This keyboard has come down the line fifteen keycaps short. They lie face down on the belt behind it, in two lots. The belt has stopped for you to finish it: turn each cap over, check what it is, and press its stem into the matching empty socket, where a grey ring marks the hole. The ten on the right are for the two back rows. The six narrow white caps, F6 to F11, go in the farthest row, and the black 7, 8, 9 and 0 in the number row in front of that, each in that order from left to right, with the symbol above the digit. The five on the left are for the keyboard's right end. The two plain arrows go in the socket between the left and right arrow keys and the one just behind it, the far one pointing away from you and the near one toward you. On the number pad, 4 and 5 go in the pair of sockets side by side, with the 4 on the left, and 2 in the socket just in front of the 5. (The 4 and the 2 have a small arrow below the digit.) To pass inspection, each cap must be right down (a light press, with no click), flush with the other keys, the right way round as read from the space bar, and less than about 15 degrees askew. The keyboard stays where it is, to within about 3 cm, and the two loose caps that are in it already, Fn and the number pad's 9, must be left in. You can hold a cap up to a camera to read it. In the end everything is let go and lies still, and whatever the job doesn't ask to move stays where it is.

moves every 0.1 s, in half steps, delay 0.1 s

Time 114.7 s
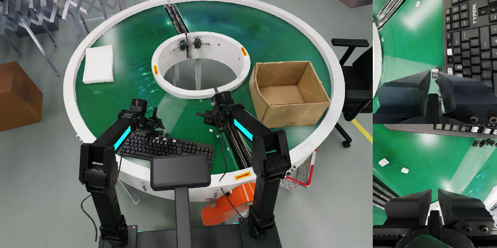C555 R514719403464585538410458508010 L465720393540586530479541411009

R541574512433570466500 L470566495453480556492
R538574503435566466500 L473560488457484550492
R527562490450550473500 L479548486473488534492
R520552482464536479500 L485540487484492521492
R513526485481520486500 L491522491493496509492
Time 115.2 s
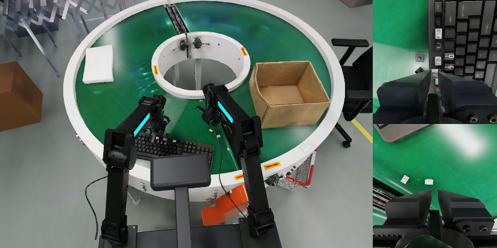C555 R520734407495600505421493560010 L462734394505600506480507402009

R511512491491508491500 L492510495495498506492
R509504493497502494500 L492504495
R508504497499502494500 L492504495
R509506495497502494500 L493504493
R508504497499500494500 L493506493
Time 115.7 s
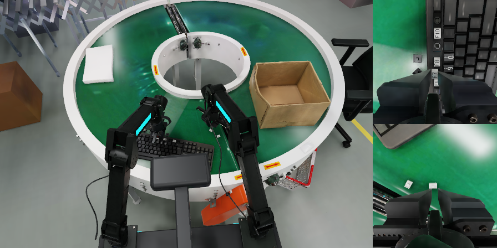C555 R520736406498600500424498565010 L462735394503600505481505402009

R504504496 L494504495
R502504496 L496504496
hold
hold
hold
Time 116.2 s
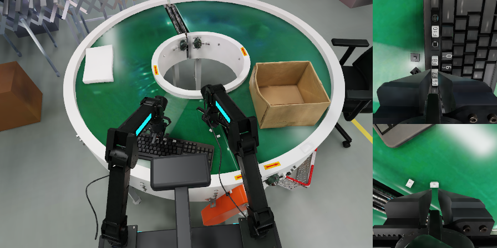C555 R521736406500600500424500565010 L461736393501600504481504402009

R502508500 L500504500
R502516500 L500508502
R500520500 L500510502
R500518504 L500508502
R499510506 L500504502
R500508504 L500502502
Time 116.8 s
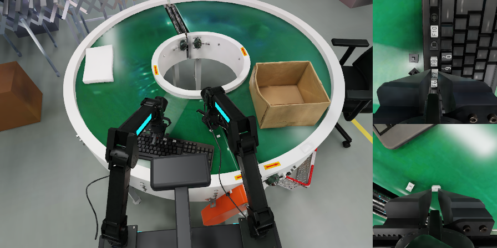C555 R521740405500600499424501565010 L461737393501600503481503402009

R500508504 L500502502
R500508504 L500502504
R500506504 L500502504
R500506502 L502504502
R500506502 L502504502
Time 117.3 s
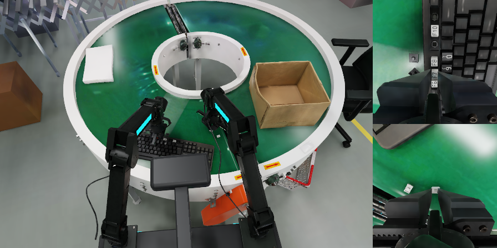C555 R521742405500600499424501565010 L461738394501600504481504402009

R500504504 L502506500
R500502504 L500508500
R500502504 L500506500
R500502504
hold
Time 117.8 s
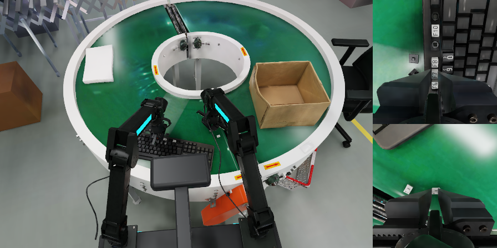C555 R521742406500600499424501565010 L461738394501600504481504402009

hold
hold
hold
hold
hold
R500500500500500500490 L500502500500500500514
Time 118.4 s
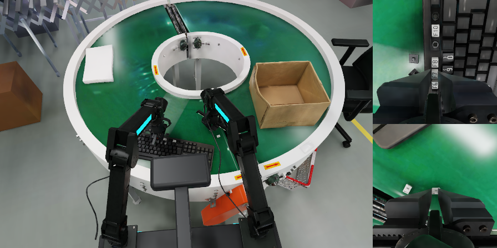C555 R521742406500600500424500565010 L461738394501600504481504402009

R502500500500500500490 L500502500500500500505
hold
hold
hold
hold
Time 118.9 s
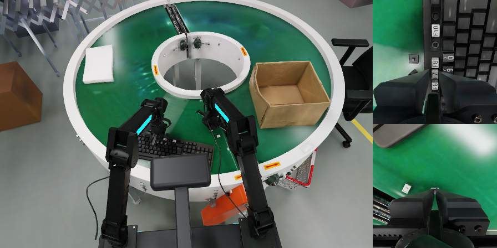C555 R521742406500600500424500565003 L461739394501600504481504402014

hold
R500482498 L500494500
R500462496 L500490500
R491432493519486516498 L502486502
R481410490537470531498 L502486502
R461382490560456551498 L502472502509502493500
R447372485571446559498 L502458502515506485500
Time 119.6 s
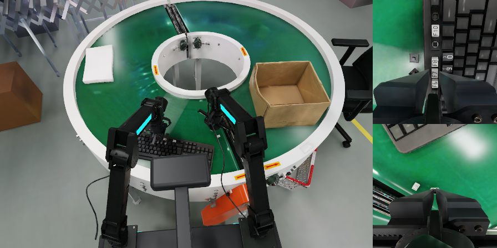C555 R521731401489599510419485556003 L461738393501600503481504402014

R434370474575442561498 L512432503535516463500
R428366470577440563498 L520418502553524444500
R427366461579440563498 L532406501566534434511
R430364456579440563498 L540400502574540432511
R428362451581440561498 L547398494576546434506
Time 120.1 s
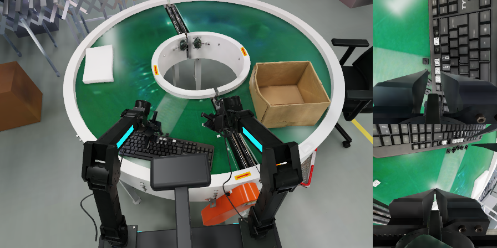C555 R510707390437567539427431501003 L462723390536588531477540411021

R429358445581440561498 L549392488580550437500
R431362440579442559498 L550390482584552441500
R437364436577444559498 L550386476585554443500
R445380437568450552498 L547388470583556449500
R453390440562454546498 L543390466582554455500
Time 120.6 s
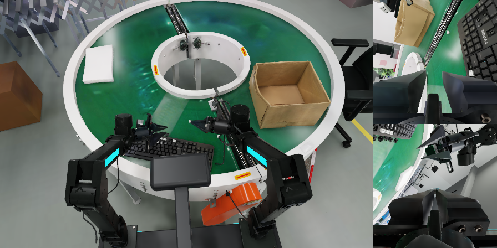C555 R496683379404510527475424440003 L472704384582536545485589456024

R465412447549464534498 L535410467567544466500
R472428451542470528498 L527428468554536475500
R485452465527480516498 L516452477533522487500
R494470477515490507498 L507474485518512496500
R497480486508494503498 L505488488508506499500
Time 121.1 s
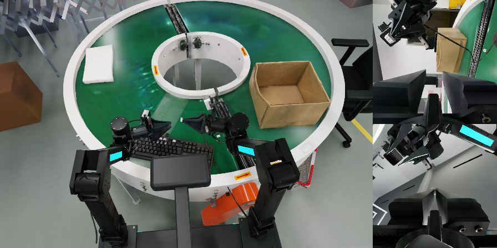C555 R489671371401484506505441419003 L477690381595501531500600495024

R497486488506496501498 L503492490506506499500
R497486488508496501498 L503492492506506501500
R497488490508496501498 L503492492506506501500
R497490492506496501498 L503492494506504501500
R499492494 L500492496506502501500
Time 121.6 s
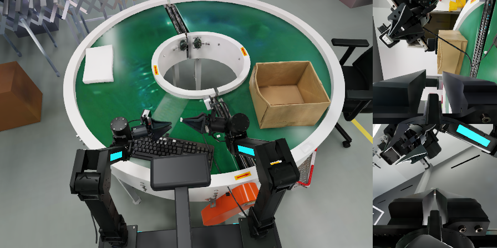C555 R489669370402483504506443418003 L477689380596501529501600496024

R498496496 L500494498
hold
hold
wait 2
R501514508512500497498 L506500501500504500500
R505528516523498494498 L512500503500508500500
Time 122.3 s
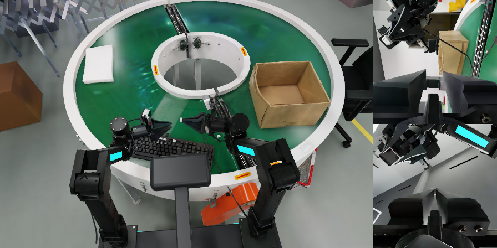C555 R489669370402483503507445417003 L478688379596500528500600498024

R507556529543498488498 L520502504500514500500
R509572537558496485498 L524504502498518500500
R504580541564496484498 L526504500498520500500
R503580538562496483498 L526504500496520500500
R494562528551496487498 L522504500496518500500
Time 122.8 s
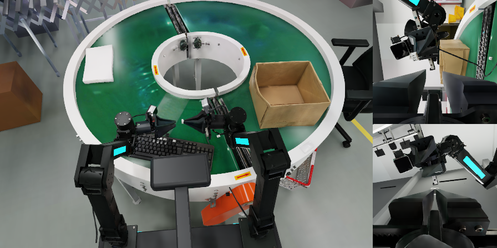C555 R490682377400493495506478403003 L482688380599500516500600500024

R486548519539498489498 L518504500496514500500
R489530509523498494498 L510504499496508502500
R496518504508500497498 L504506498
R500510504 L502506500
R500508504
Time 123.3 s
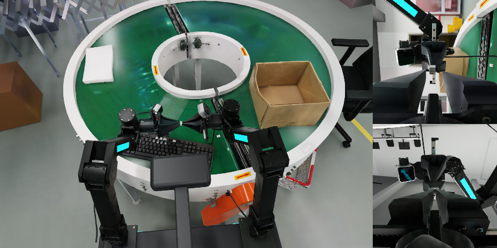C555 R488688380400500492508500400003 L485688380600500508500600499024

R500506502
R500506502
R500506502
R500506502
hold
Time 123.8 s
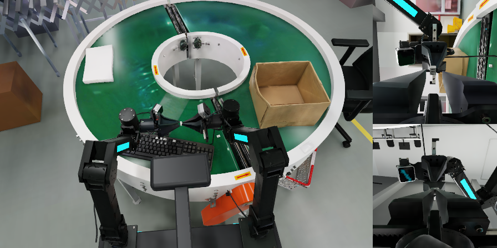C555 R488689380400500493507500400003 L485688380600501508500600498024

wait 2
L504498500502498498500
L508496501502498496500
L510498499
L508502501
L504504502
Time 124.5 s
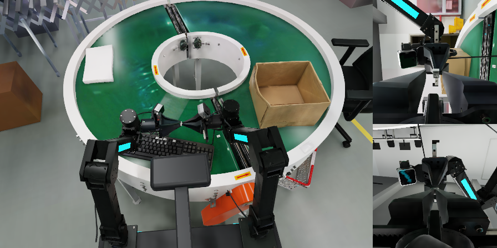C555 R488689381400500493507499400003 L487687380600499507501600500024

L500504504
L500504504
L500504502
hold
hold
L500502502500498500476
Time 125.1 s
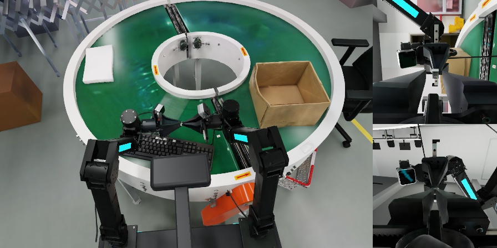C555 R488689381400500493507499400003 L487688380600499508501600499024

L500500500500500500476
L500500500500500500489
L500500500500500500492
L500500500500500500492
L500500500500500500492
R500500500500500500514
R500500500500500500507
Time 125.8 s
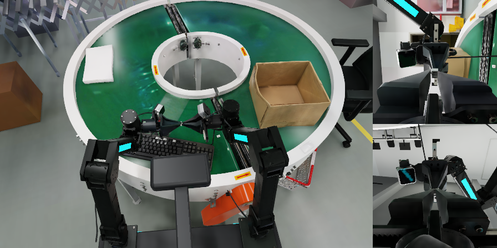C555 R488689381400500493507499400004 L487688380600499508501600499009

hold
hold
hold
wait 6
R516502503496502498500 L490508501492494501492
R532504505494504497500 L480516504484490505492
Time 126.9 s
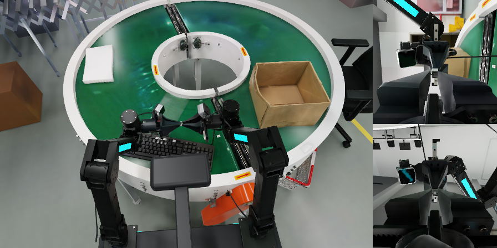C555 R488689381400500493507499400009 L487688380600499508501600498009

R551518513479522486500 L481538512463476513492
R559530517466534477500 L482556520446462519492
R568552528449550463500 L486574523433452530492
R575570533440558452500 L490582523428450538492
R577580533439558442500 L492584519428452546492
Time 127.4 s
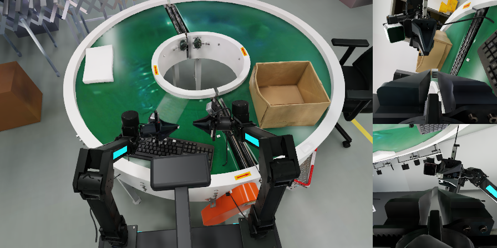C555 R501696385403519516479475406009 L484699384593521530493592461009

R575578533441556439500 L490584519429454552492
R574580531442552435500 L489584515431456558492
R574582529442550431500 L487586511432458562492
R572586524442544427500 L486590505434462568492
R570590520440540424500 L484588503435466573492
